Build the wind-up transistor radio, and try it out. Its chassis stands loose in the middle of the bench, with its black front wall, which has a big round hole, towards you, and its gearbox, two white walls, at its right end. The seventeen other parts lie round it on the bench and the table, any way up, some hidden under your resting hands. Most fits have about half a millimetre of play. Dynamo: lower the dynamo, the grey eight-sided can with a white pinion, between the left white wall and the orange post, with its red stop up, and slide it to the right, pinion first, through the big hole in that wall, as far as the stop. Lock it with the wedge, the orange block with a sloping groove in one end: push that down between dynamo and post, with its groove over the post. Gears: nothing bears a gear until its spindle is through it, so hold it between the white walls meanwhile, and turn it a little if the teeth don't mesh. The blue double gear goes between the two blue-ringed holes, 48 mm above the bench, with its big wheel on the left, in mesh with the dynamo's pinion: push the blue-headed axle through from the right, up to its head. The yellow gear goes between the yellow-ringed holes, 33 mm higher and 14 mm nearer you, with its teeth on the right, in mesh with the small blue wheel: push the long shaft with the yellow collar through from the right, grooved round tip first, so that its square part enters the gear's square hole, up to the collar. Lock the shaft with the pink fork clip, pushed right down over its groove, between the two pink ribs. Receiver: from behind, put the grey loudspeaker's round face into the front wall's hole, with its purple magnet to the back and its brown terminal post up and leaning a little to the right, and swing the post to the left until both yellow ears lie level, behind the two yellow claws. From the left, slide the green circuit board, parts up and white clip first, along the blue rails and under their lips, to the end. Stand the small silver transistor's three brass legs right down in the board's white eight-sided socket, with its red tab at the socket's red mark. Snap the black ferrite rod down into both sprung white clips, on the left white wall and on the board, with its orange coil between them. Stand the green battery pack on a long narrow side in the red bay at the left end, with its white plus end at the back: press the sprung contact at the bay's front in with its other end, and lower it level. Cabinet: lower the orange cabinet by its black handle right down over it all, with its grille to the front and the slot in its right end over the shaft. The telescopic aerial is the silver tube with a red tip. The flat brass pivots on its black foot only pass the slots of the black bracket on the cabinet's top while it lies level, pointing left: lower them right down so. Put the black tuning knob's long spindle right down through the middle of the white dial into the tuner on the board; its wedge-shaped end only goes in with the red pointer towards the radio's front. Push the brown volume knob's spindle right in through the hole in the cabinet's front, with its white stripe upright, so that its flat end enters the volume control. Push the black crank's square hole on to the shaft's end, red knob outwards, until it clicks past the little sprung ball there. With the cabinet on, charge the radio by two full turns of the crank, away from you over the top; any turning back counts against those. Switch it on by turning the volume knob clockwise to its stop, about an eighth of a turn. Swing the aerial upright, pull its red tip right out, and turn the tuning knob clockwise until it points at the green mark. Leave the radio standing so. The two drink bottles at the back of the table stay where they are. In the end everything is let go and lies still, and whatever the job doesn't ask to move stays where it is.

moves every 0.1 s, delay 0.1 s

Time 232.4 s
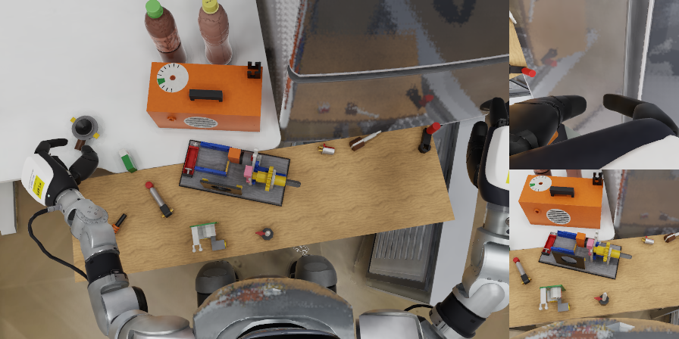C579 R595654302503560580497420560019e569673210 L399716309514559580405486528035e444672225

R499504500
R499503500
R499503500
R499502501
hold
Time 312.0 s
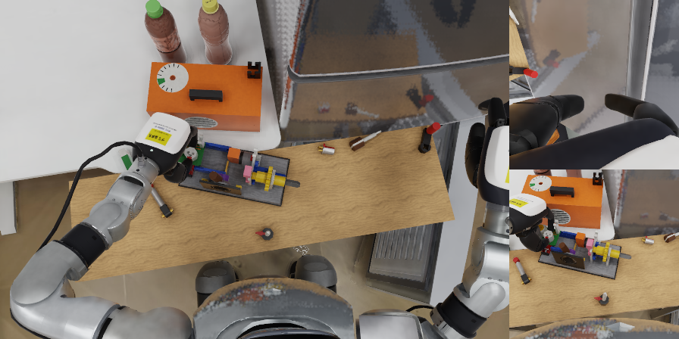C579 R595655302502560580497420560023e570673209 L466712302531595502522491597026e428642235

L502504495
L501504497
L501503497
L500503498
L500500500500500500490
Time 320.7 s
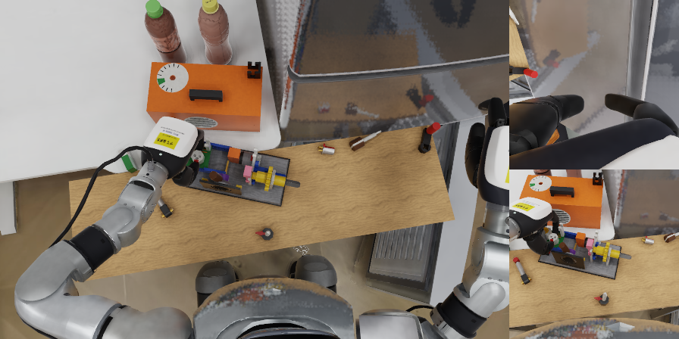C579 R595655302502560580497420560024e570673209 L470713301531595502520492598026e429643236

L505500498
L505499498
L504500498
L504500498
L504500498
L504500499
L503500499
L503500498501501499490
L503500498
L503500499
L502500499
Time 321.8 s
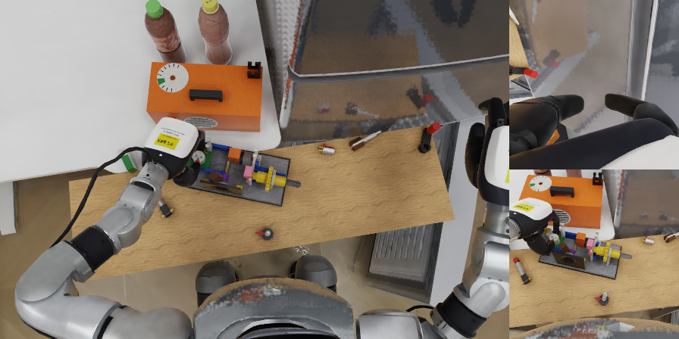C579 R595655302502560580497420560024e570673209 L470713300533595502520492598026e429644236

hold
hold
hold
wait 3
L498500500502500499490
L496500500504499499490
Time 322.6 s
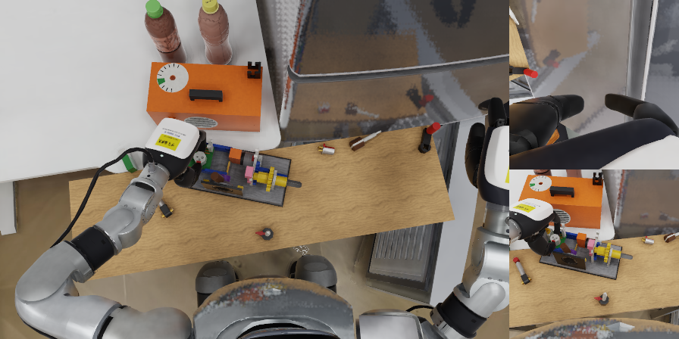C579 R595655302502560580497420560024e570673209 L471713300534594502520491598026e429644235

L497500500503499500490
L495500502502498501490
L493500503502498502490
L493500504502498502490
L492500504502499503490
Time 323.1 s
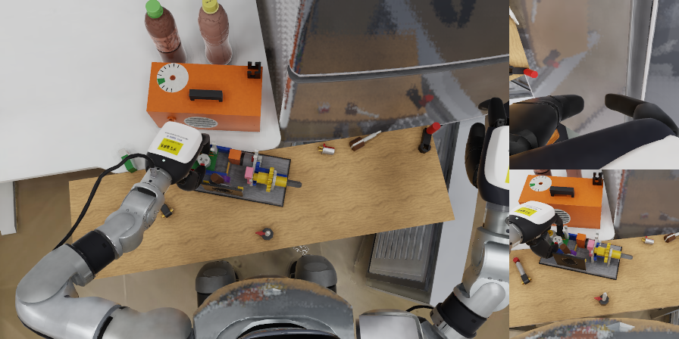C579 R595655302502560580497420560024e570673209 L473714299536593503520489597026e428644235

L492500504501499503490
L492499504501499503490
L491500504501498502490
L492500504501498502490
L492499504
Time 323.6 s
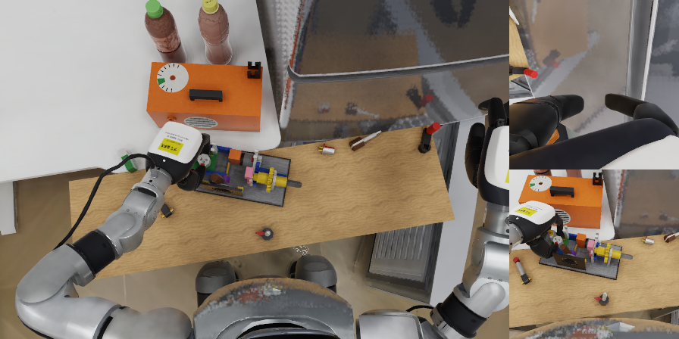C579 R595655302502560580497420560024e570673209 L473714299536593503521489597026e428644235

L492500504
L493500503
L494500503
L495499503
L495500503
L496500502
L497500502
L498499501
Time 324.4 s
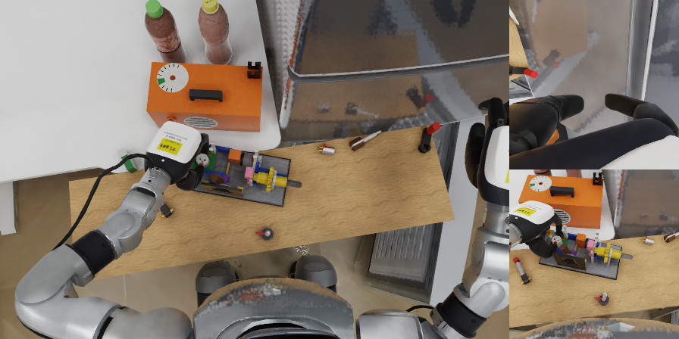C579 R595655302502560580497420560024e570673209 L472714299535594503521489597026e428644235

hold
hold
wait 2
L500500500500500500520
L500500500500500500520
L500500500500500500516
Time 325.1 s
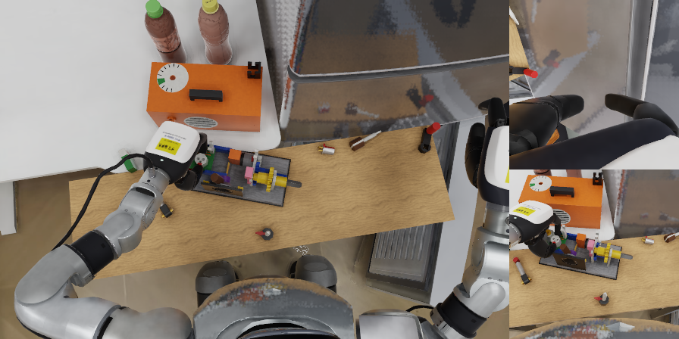C579 R595655302502560580497420560024e570673209 L470714300534594505519488597031e428644235

L503500498500501499505
L505501497
L504501497
L504501497
L503501498
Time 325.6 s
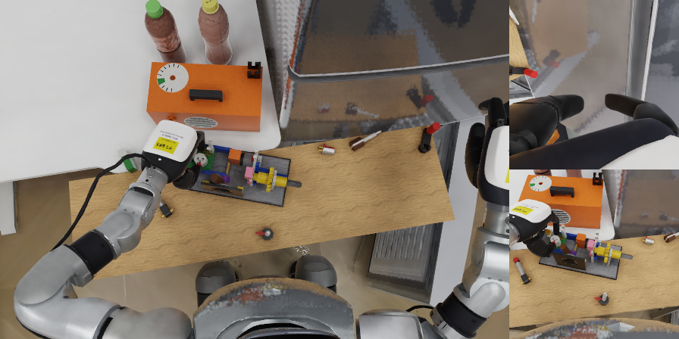C579 R595655302502560580497420560024e570673209 L470713300534594505519488597032e428644234

L502501498
L502501498
hold
hold
hold
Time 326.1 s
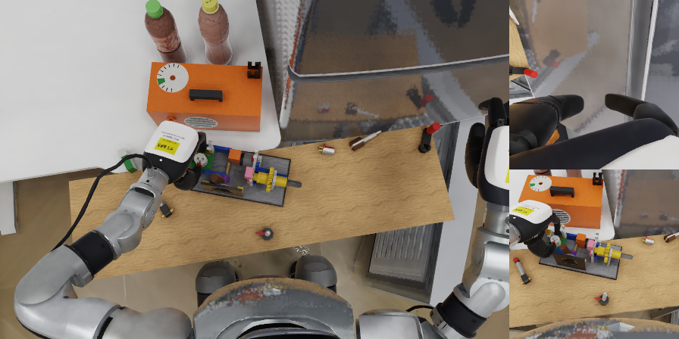C579 R595655302502560580497420560024e570672210 L471713299534594505519488597032e428644234

hold
R499484500 L500497500
R499470500 L499494500
R500457499 L499492499
R501469499 L499493501
R498470499500500502500 L500490502
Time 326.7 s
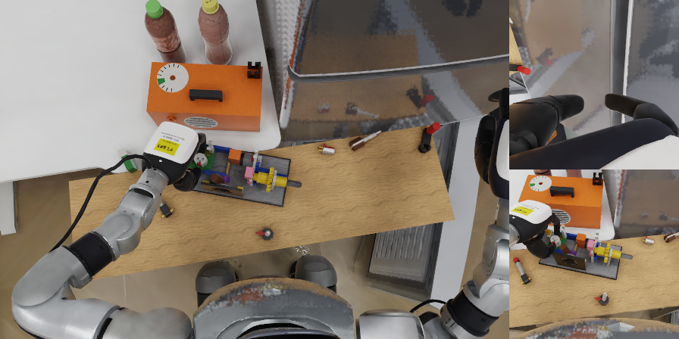C579 R594644302503560580496420561024e574669213 L471712298534594504520489597032e428643234

R496468499498500503500 L499488502
R496464499498500503500 L499487502
R488489499495501509500 L499485501
R481514499491502514500 L499484501
R482519500492502512500e498502500 L500486501
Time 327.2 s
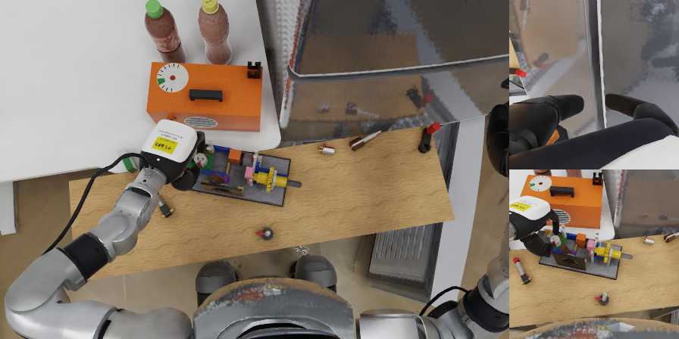C579 R590637302497565576503425566024e579665216 L470708298534594504520489597033e427640233

R482525501491501510508e497503497 L503485504501500498500
R484530501491502510508 L505482506502500497500
R481536501491502511506 L506479507504500497500
R490525500494502507505 L505484505503500497500
R490525500494502506508 L507480508506500496500
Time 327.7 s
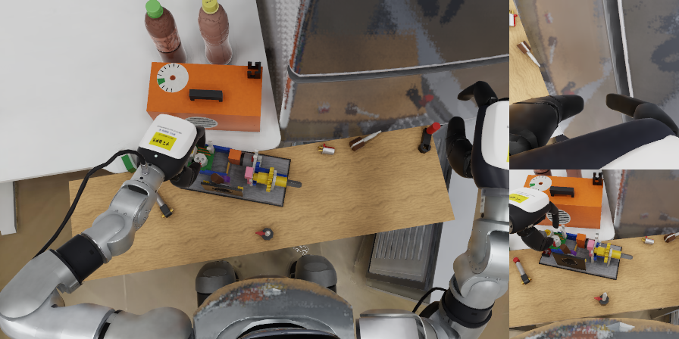C579 R580649302486573567513434574026e576669216 L472702299536593506521486597033e427638232

R487529501493502507507 L509473513509500494500
R482537501491502509505 L513466516511501492500
R489526500493502506500 L509475512508501494500
R489526500493502505500 L505474512509500494500
R486529501493502506500 L503471514511498493500
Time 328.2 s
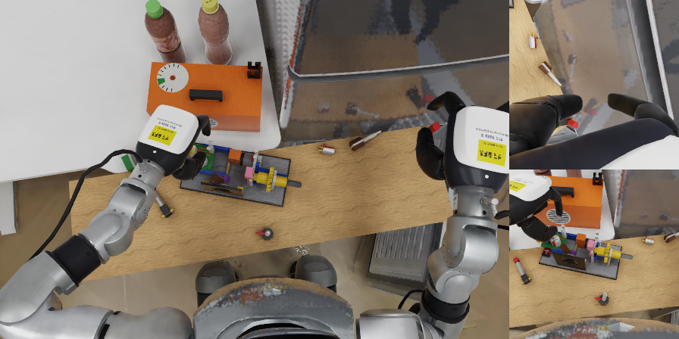C579 R574660302478577559521444580029e572672216 L476693304542589516521473594033e426636231

R481536501492502508500 L502465517513497492500
R488525500494501505500 L502475512509498494500
R487525500494501505500 L494475511509497495500
R485528501494501505500 L489472511510496495500
R481536501492501507500 L486466513513494494500
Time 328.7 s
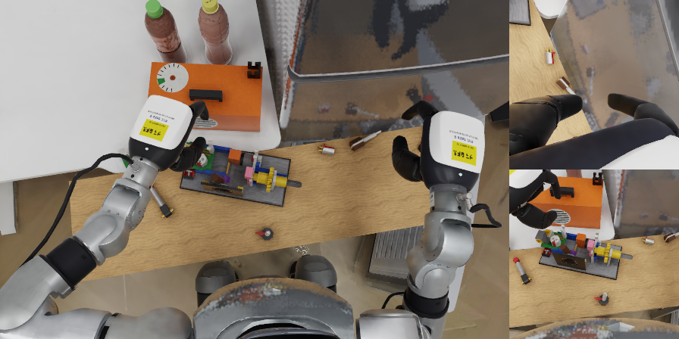C579 R566672302469580552528455585029e567676215 L474682308548582531515458589033e426634229

R487526500494501504500 L491475511509496495500
R487525501495500504500 L486476509509495496500
R484528502495500505500 L477474508510493497500
R479535502494500507500 L470469509512490498500
R485524501496500505500 L480476507509493498500
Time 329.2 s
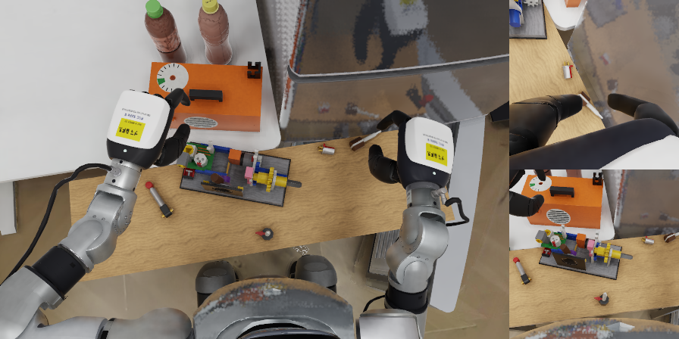C579 R559686301461581544532467589029e561678214 L466672312547575547505444583033e425630225

R486525502497500504500 L478478505509493499500
R485529503497500504500 L470478503509491500500
R479537503496499505500 L462474502510489500500
R484524503497499502500 L475481502507492499500
R485524504498498501500 L474483500506492500500
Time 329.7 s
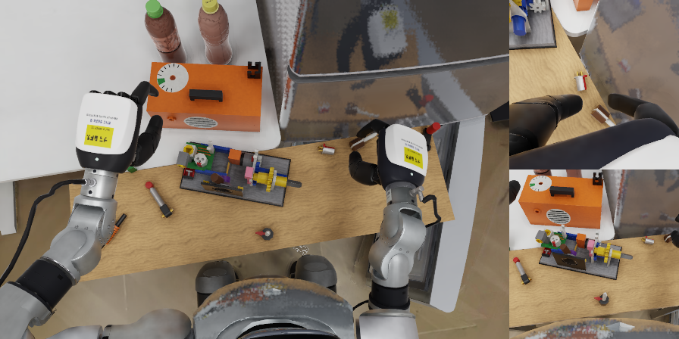C579 R553699302454580539535476590029e556680212 L456663312540569561497435576033e426623221

R485527505498498501500 L468483498506491502500
R481534505498498503500 L459481496508489503500
R483523504499498502500 L470489497505491501500
R484519504 L468490495504491502500
R486518505 L462489493504489503500
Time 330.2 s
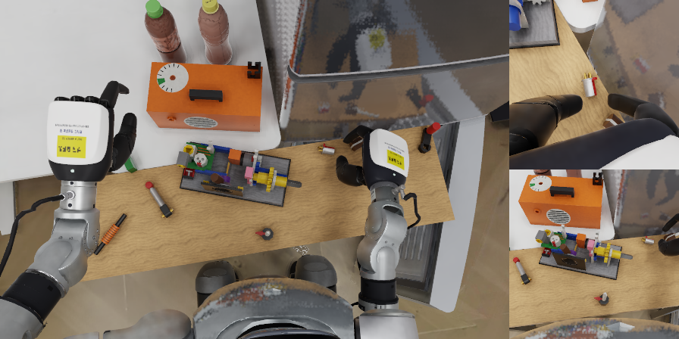C579 R550710303453580537536480591029e553681212 L446657310532564570493428569033e428618218

R486522506e500500502 L455486490505487505500
R488514504e502500502 L466491493504490503500
R487511504 L465492490503489504500
R488510505 L461493487503488505500
R488513506 L453491484503486507500
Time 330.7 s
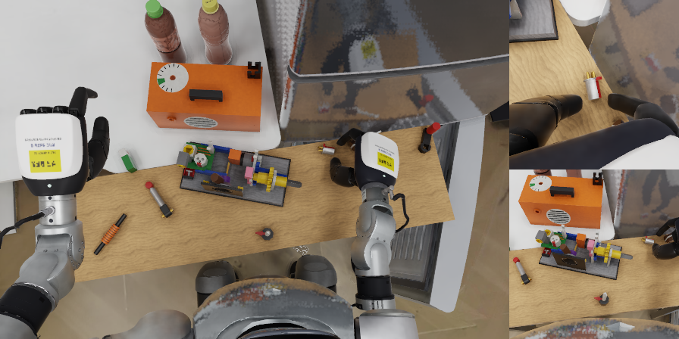C579 R549718304454581537537480591029e553681213 L433652305518561577490423563033e430613215

R487508505501497500500 L465495488502490504500
R488501504501497500500 L467496488502490504500
R489497503502497500500 L467497487501490504500
R490496503502497500500 L465497486501489505500
R490496504502497500500 L468498487501490505500
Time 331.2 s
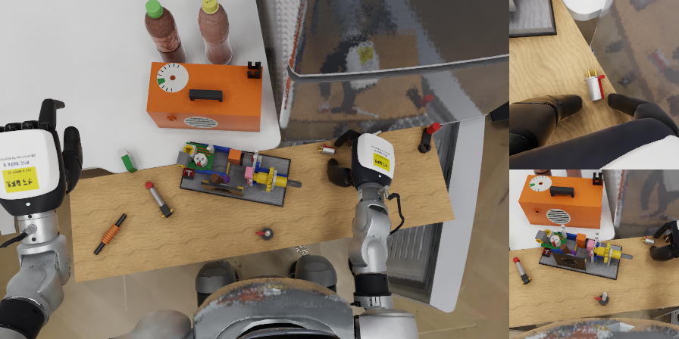C579 R548720304453581536536480591029e552681213 L424650300507559580489421560033e433609213

R490496503 L471499489501491504500
R493497502 L475499491500492504500
R496497501 L479503493499493503500
R498498501 L481506494499494503500
R499498501 L483509495499494502500e496507498
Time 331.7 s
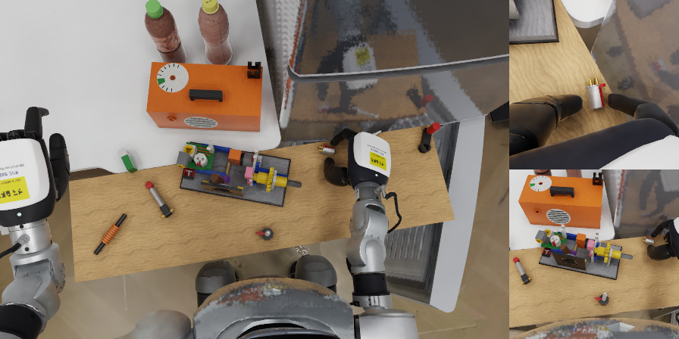C579 R546720305452580536534479592029e552681214 L420650298501559581489420558033e433609212

L483510495499495502500e495508498
L483513494498495502500
L485515493497496502500
L485507495499496503500
L486503496499496503500
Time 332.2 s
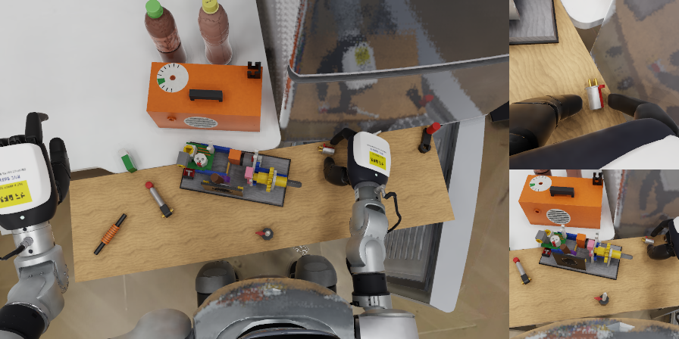C579 R545720305452580536534479592029e552681214 L418653297500558581487419558033e432611212

L487502496499496502500
L488502496499496502500
L489502496499497502500
L489502497499497501500
L490501497499497501500
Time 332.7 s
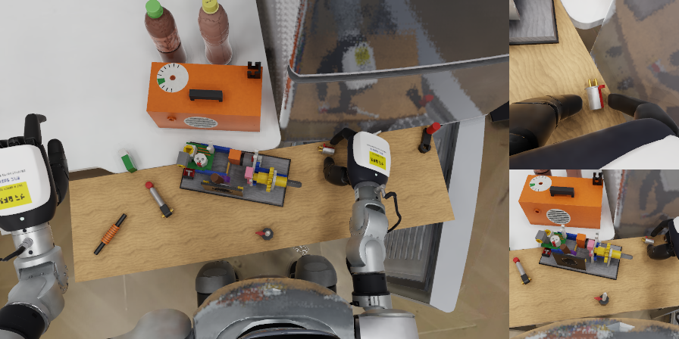C579 R545720305452580536534479592029e552681214 L417653297497559581488420558033e431611213

L494500498
L496501499
L498501499
hold
hold
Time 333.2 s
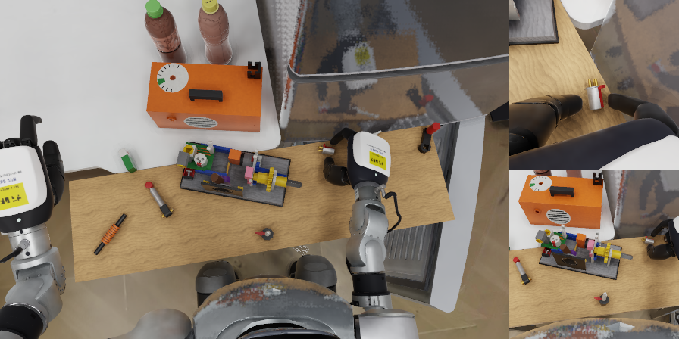C579 R545720305452580536534479592029e552681214 L416653296496559581488420558033e432611212

hold
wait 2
R499503501498500501500
R497505502497500501500
R498506501497500501500
R498509499496501501500
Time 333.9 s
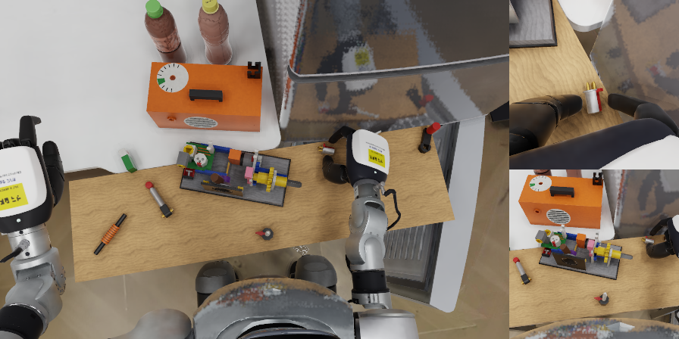C579 R545720306451580535534480592029e552681215 L415653296496559580487420558033e432611212

R497510500495500501500
R498508501495500500500
R499507499497500500500
R500505498
R501503498
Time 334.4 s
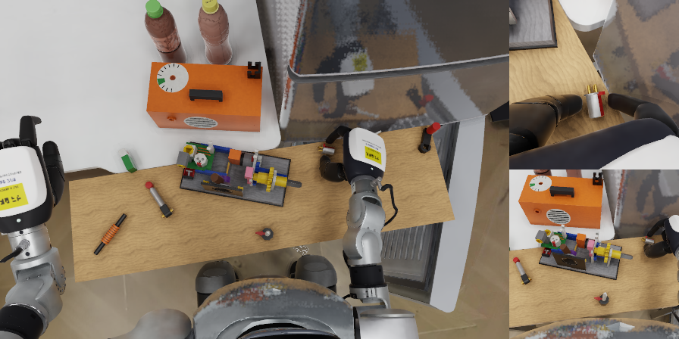C579 R543722306451581531534485593030e551682217 L415653296496559580487420558033e432611212

R501502499
R501502499
R501502499
hold
hold
R500502500499500500486
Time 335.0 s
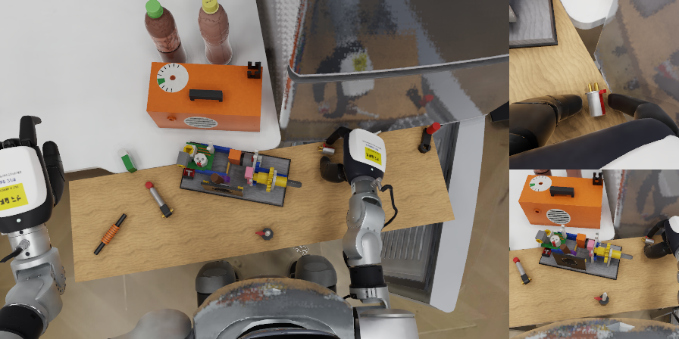C579 R544722306451581531534485593030e551682217 L415653296496559580487420558033e432611212

R500503499499500500486
R500504499499500500492
R500504500
R500504500500500500481
R500500500500500500481
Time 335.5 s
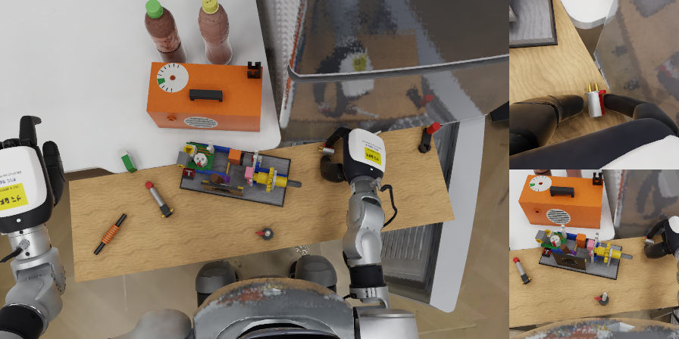C579 R544723306451581531534485593016e551682217 L415653296496559580487420558033e432611212

R500500500500500500489
R500500500500500500489
R500500500500500500489
R500497500
R500494500
R500489500
R500486501
R501482501
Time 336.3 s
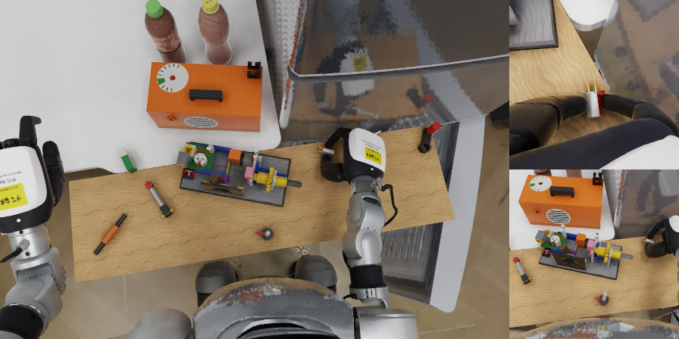C579 R543720306450581531534485593016e552682217 L415653296496559580487420558033e432611212

R502479500
R501476501
R501474502
R499475500500500500490
R498476498499499500490
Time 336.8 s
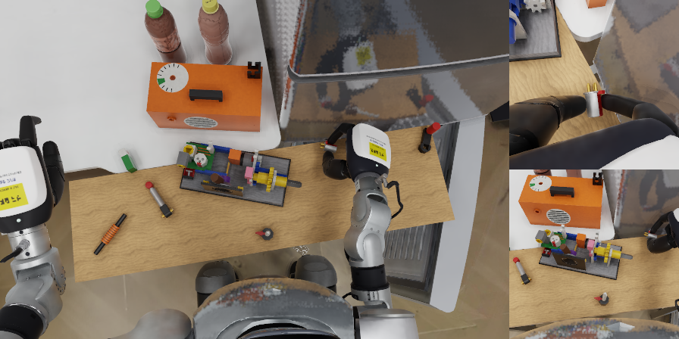C579 R543712306450581530534486593016e552682218 L415653296496559580487420558033e432611212

R495478496498498501490
R493478495497498501490
R490478493495497502490
R488477491495497502490e509498513
R483475486493495504490
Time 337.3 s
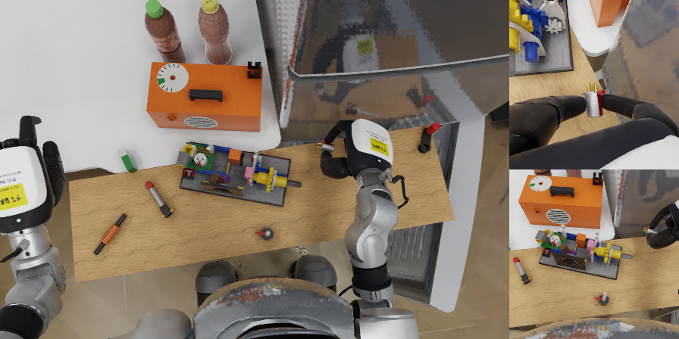C579 R539703303447581523530493595016e553681222 L415653296496559580487420558033e432611212

R478473482491494506490
R473474480491492507490
R473477478492492507490
R473480477492491507490
R472482478493491507490
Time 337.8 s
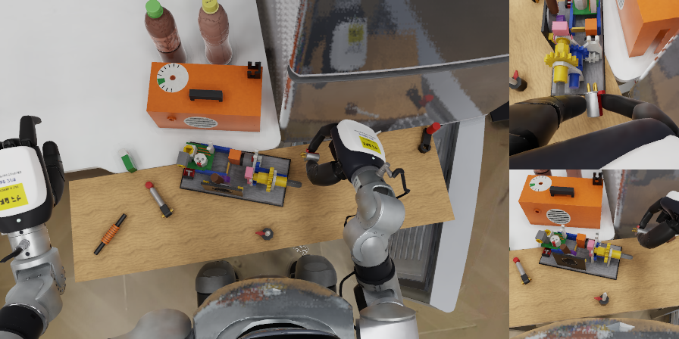C579 R527692294437577505517508598016e556680230 L415653296496559580487420558033e432611212

R470484479494490507490
R473487481495491507490e504495514
R471488481496489507490e515490516
R468489480497488507490
R465490479496487508490
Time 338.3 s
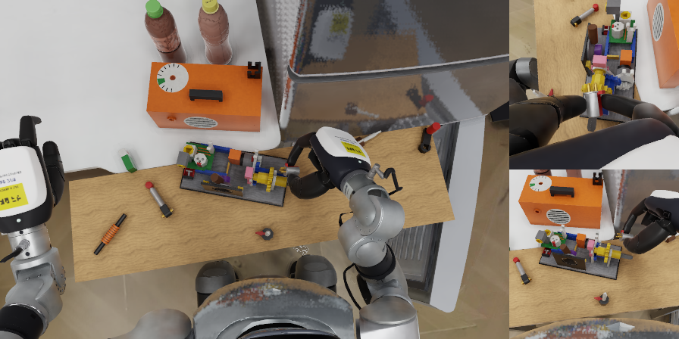C579 R515686285431572489499514599016e557678236 L415653296496559580487420558034e432611212

R465492479498487508490e506492513
R465494479499486507490
R467495482500487506490
R469495485502486505490
R467496485504485504490e494500505
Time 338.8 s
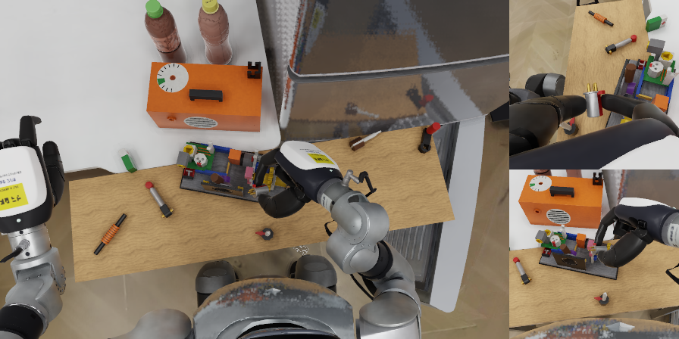C579 R501683276429565473477515596016e558676239 L415653296496559580487420558034e432611212

R472497487504487503490e496499505
R471500485504485502490
R468501486506484503490
R474500490505487502490
R474503489506486501490
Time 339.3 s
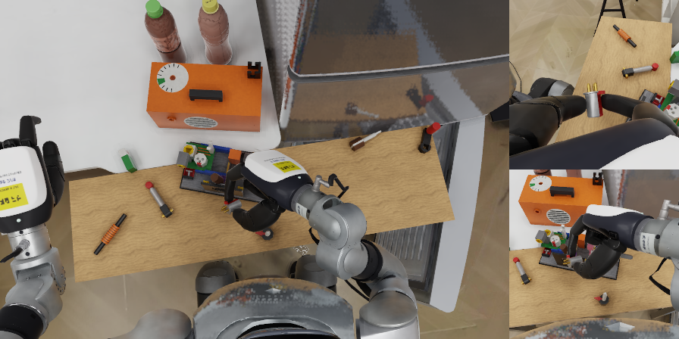C579 R488683268433564462455507589016e555677240 L415653296496559580487420558034e432611212

R470504488508485500490
R464508485510481499490
R463511485511480498490
R465518486512481498490
R466521486512481498490
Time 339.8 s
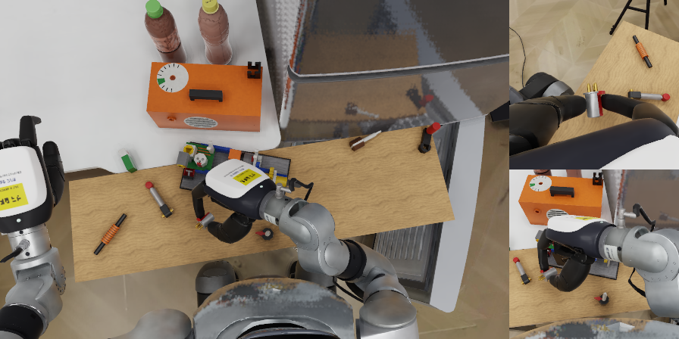C579 R475688262445571455434496575015e551678240 L415653296496559580487420558034e432611212

R477515490508487498490
R479518491508488498490
R478522493509489498490
R478524493509489498490
R481528494507491499490
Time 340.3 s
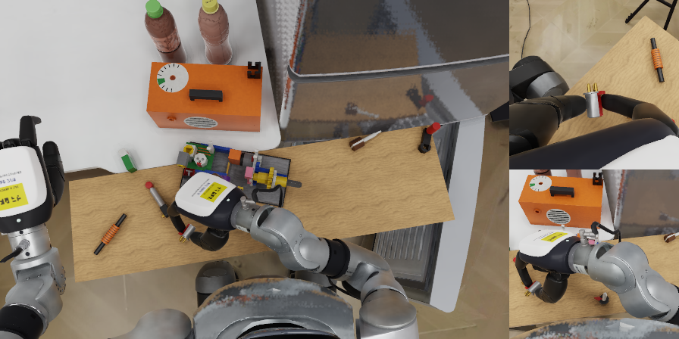C579 R466698258457579456421491560015e549678240 L415653296496559580487420558034e432611212

R486532496505493499490
R487532497504494500490
R491521497502496500490
R493516499
R495514500
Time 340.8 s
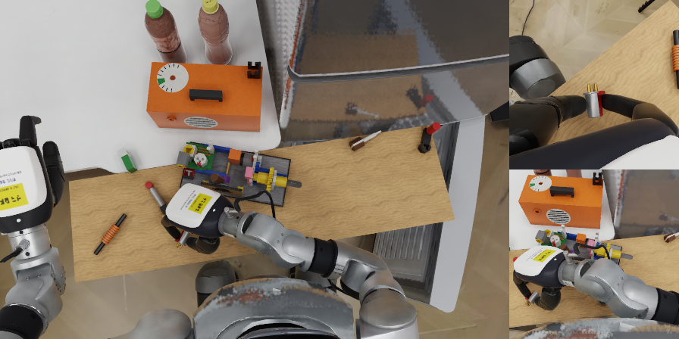C579 R463711257463583458416489553015e548678240 L415653296496559580487420558034e432611212

R495515500
R496512500
R496507501
R496504501
R496503501
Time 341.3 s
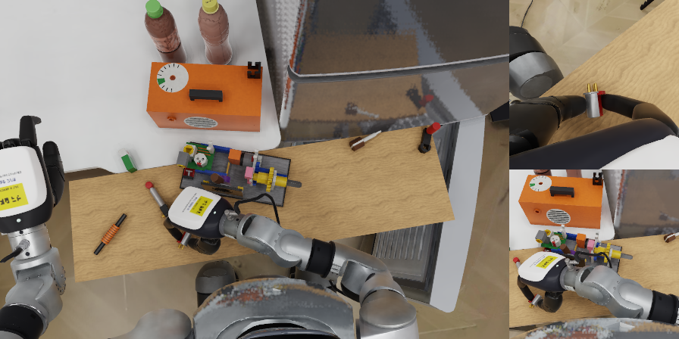C579 R463718257463583458416489553015e548679239 L415653296496559580487420558034e432611212

R496503501
R496504501
R495504500
R495502500
R495498500
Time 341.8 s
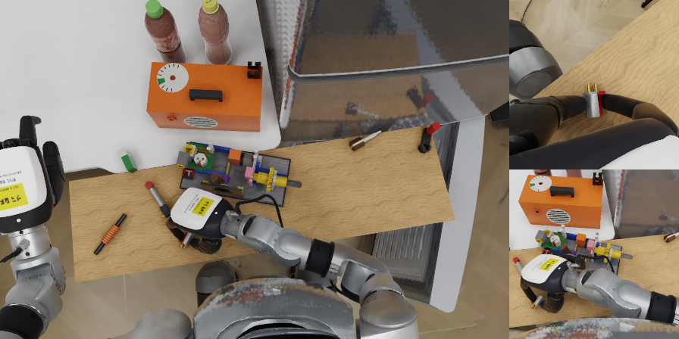C579 R463722257463583458416490553015e548679239 L415653296496559580487420558034e432611212

R495495500
R494494500
R495494501
R495494501
R496496501
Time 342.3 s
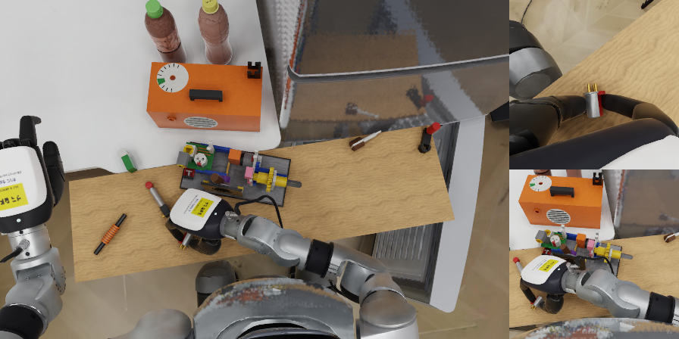C579 R463721256463582457416489553015e548679239 L415653296496559580487420558034e432611212

R498497502
R499498502
hold
hold
hold
